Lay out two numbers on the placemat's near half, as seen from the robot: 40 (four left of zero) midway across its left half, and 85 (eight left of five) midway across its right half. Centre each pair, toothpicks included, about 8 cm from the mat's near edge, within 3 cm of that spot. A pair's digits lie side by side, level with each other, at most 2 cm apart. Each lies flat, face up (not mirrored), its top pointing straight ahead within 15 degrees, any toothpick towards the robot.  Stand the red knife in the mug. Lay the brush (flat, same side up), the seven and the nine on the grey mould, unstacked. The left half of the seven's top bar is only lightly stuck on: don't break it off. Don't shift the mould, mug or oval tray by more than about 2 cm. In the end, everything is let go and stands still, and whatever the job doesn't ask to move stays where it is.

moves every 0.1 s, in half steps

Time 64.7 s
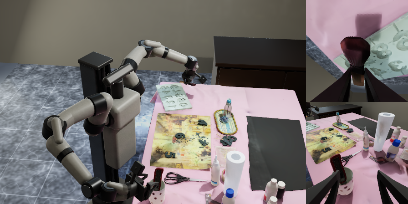C534 R501762502570527566568499427057e405719528 L553800744484594529450517415020e489720702

L390552573496474501490e440528519
L403548553497480502490e452524512
L427536535496484501490e463518507
L461518521499492498490e478510504
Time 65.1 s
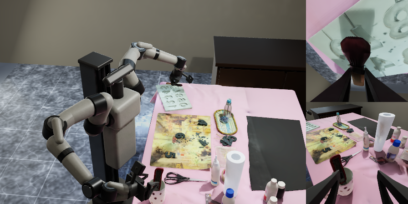C534 R502762502570527566569499427057e406719528 L534808754478595523462514408020e480724705

L489508508e491504501
hold
L507498500
L506498501
L507500500
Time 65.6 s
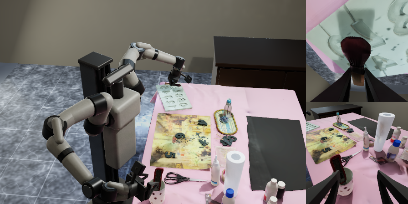C534 R502762502570527566569499427057e406719528 L533809754479595523463514408020e479725705

L507500500
hold
hold
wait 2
L495506496
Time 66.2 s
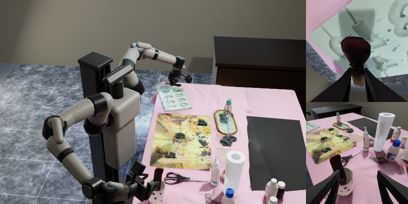C534 R502762502570527566569499427057e406719528 L534809755479595524462515409020e479725705

L487514492
L481520487
L477520489e494498499
L481520491e502494499
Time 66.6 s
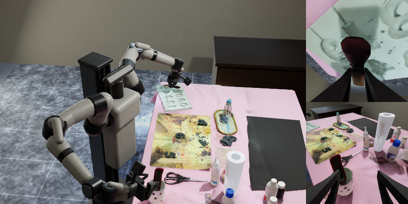C534 R502762502570527566569499427057e406719528 L532812752480595524462515409020e477725705

L484520494
L488522497
L493522497
L504510499
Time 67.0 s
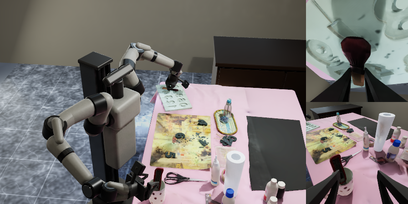C534 R502762502570527566569499427057e406719528 L529816751478595524462514409020e478725705

L504500502e513494498
Le510492497
L496500505
L494502502500498503514
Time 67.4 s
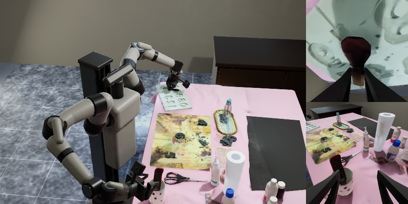C534 R502762502570527566569499427057e406719528 L530816751479595524462515409021e479724705

L497500502500498503510
L497500502500498500506
L497502500
hold
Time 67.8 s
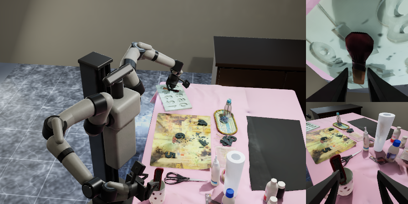C534 R502762502570527566569499427057e406719528 L530816752479595524462515409029e479724705

hold
L499490498
L500480500
L500464497498500501528
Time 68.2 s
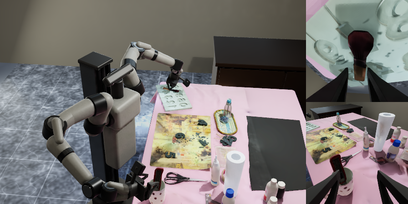C534 R502762502570527566569499427057e406719528 L531813752480595523462514409035e478723704

L495456494500498503528
L504442478501498502516
L510434459
L507460473
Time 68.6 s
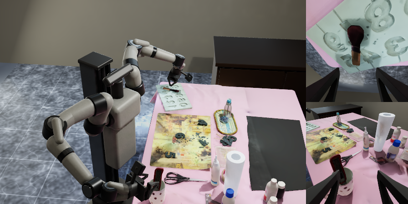C534 R502762502570527566569499427057e406719528 L534801746480595523462515409056e475719703

L497492492
L488504504
L494500502
L495500504
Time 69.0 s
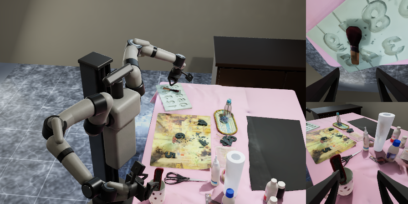C534 R501762502570527566569499427057e406719528 L534801746480595524462514409056e475719703

L496500501
hold
hold
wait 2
L523500484499508498500e510496500
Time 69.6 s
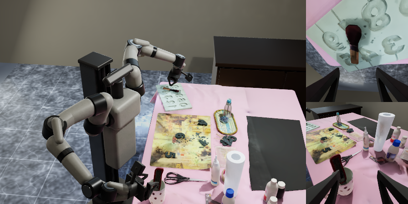C534 R501762502570527566569499427057e406719528 L533801746479595523462514408056e477718703

L576500438496524495500e538490497
L644504368492546489500e573482492
L686512292484566484500e603480485
L675522236478574486500e619484476
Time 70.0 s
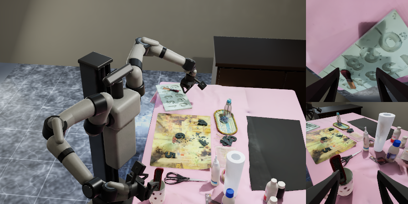C534 R502762502570527566569499427057e406719528 L560802716494598519437511423056e489715701

L629532210476570490500e620492468
L577534220474562494500e609500463
L532530267474550499500e587506467
L506522355486530501500e552508477
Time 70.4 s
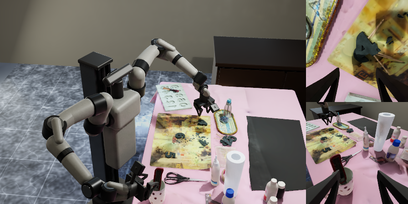C534 R501762502571527566568499427057e405719528 L574807666502600502413503451056e509715695

L498512442496512501500e523504488
L502502486
L512492499
L509494499
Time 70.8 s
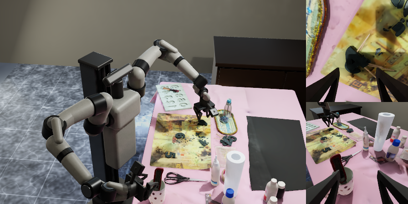C534 R501762502571527566568499427057e405719528 L573809661501600501411501454056e512715694

L506496498
L506496498
L506498498
L504498499
hold
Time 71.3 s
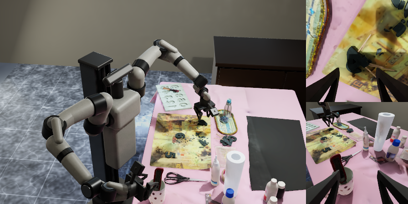C534 R501762502571527566568499427057e405719528 L574808661501600501411502454056e512715694

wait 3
L500508500
L498516501
L495520504
L495518504
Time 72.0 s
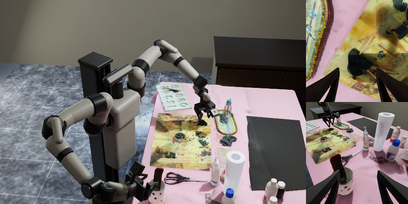C534 R501762502571527566568499427057e405719528 L575809661503600501411503455056e512715693

L495518504
L495518504
L494520505501500504500
L494518505
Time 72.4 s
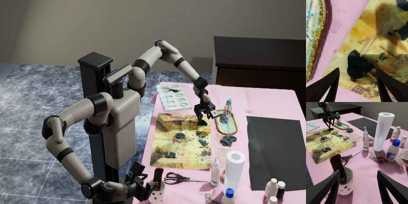C534 R501762502571527566568499427057e405719528 L575812661503600501411503455056e513716693

L494516505
L494516505
L496516505
L495516504
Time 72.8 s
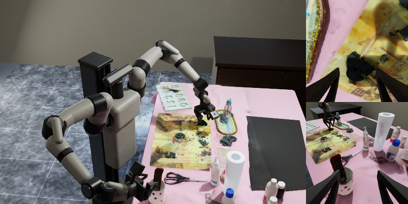C534 R501762502571527566568499427057e405719528 L575813661502600501411502455056e514716693

L495516504
L495516504
L494514505
L494514505
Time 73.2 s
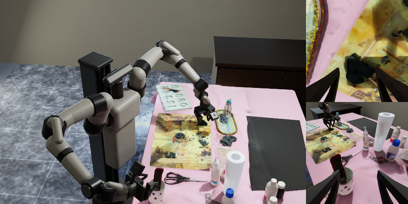C534 R501762502571527566568499427057e405719528 L575815661502600501411502455056e514717692

L494516502
L495516504
L494516502
L495512504
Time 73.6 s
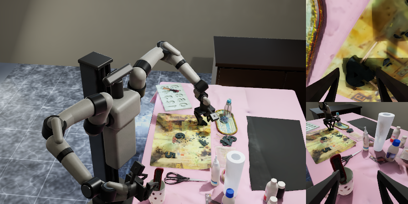C534 R501762502571527566568499427057e405719528 L575817661502600501411502455056e515717692

L492508503
L495506504
L495506504
L495506504
L495506504
L495506504
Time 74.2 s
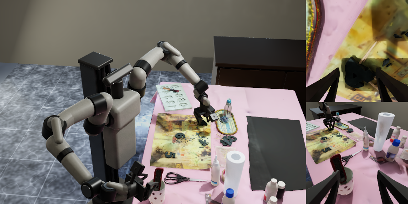C534 R501762502571527566568499427057e405719528 L574817661502600501411502455056e515717692

L497504502
hold
hold
hold
L500500500500500500478
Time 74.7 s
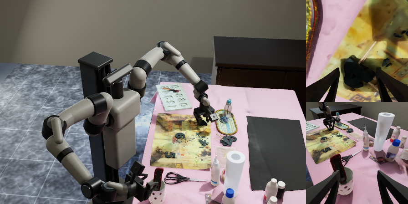C534 R501762502571527566568499427057e405719528 L574818662501600501411502455050e516717692

L500500500500500500478
L500500500500500500488
L500500500500500500494
L500500500500500500494
L500500500500500500494
L500490500500500500504
L500480500
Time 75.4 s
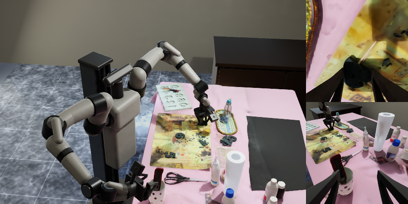C534 R501762502571527566568499427057e405719528 L574817662501600501411501455040e515717692

L494462499
L490448497
L472436498
L454432504
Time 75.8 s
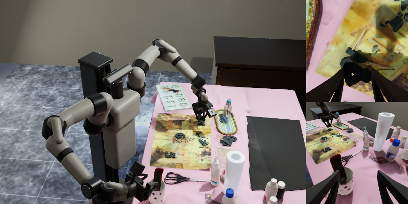C534 R501762502571527566568499427057e405719528 L569808662500600501411501455040e509715695

L468454504
L490482503
L499496498
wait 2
L491500501500498500500e496500501
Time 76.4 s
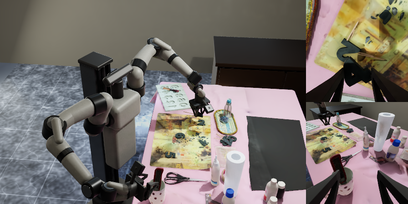C534 R501762502570527566568499427057e405719528 L566804663501600501411501454040e503714697

L476506508500492500500e482502506
L453514514500484497500e467504512
L435518515499478496500e450506516
L423516514499476496500e440508519
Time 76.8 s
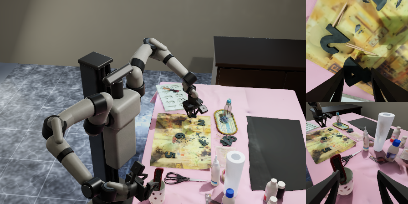C534 R501762502571527566568499427057e405719528 L556808666502600501417502444040e496715699

L412518512500474497500e437514519
L412516505502476499500e436516517
L422512498500478500500e443518514
L441506493500484500500e454516511
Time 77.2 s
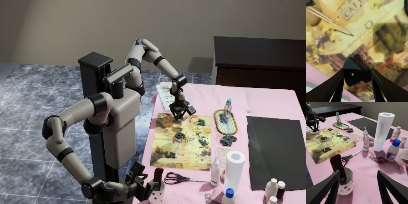C534 R501762502571527566568499427057e405719528 L538812667500600502428502431040e486718702

L464500494499490498500e469510505
L489496495e484504502
hold
hold
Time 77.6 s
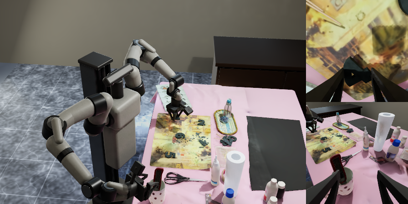C534 R501762502571527566568499427057e405719528 L535812667501600502430502429040e482719703

hold
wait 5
L499512498
L499522498
L494530502
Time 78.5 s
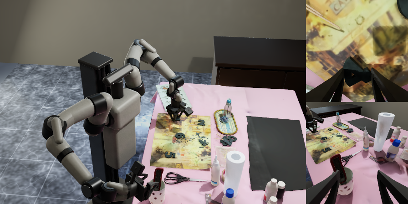C534 R501762502571527566568499427057e405719528 L535814666502600501429502429040e483719703

L495530506
L497526507
L499524506
L498516504
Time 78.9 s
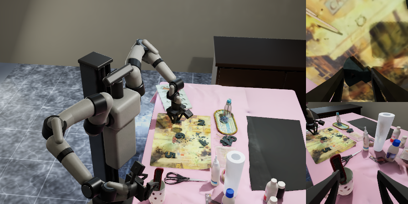C534 R501762502571527566568499427057e405719528 L535818666502600501429502429040e486718702

L495510504
L496506505
L496506505
L496506505501498504514
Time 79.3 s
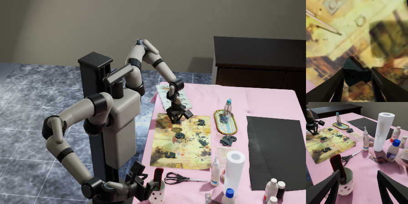C534 R501762502571527566568499427057e405719528 L535818666501600502429502429042e487718702

L496506505501498504510
L497504502501500502505
hold
hold
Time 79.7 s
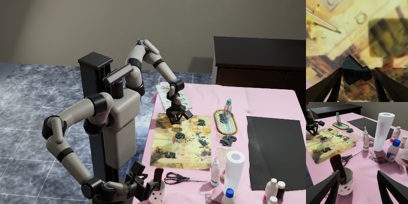C534 R501762502571527566568499427057e405719528 L535819666500600502430501429049e487718702

hold
L500488500
L500478500
L505462496499500498495
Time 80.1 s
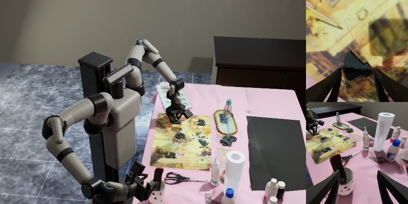C534 R501762502571527566568499427057e405719528 L534817667499600503430502429048e486718702

L509450491497500500495
L525434480
L538426467
L530452476
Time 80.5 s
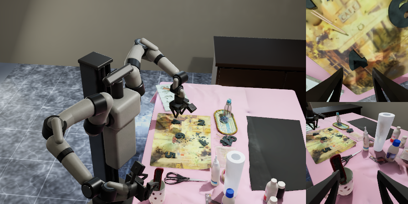C534 R501762502570527566568499427057e406719528 L539805663499600501430500429044e486717702

L511486495
L499500506
L501498504
L502498503
L502498503
L502498503
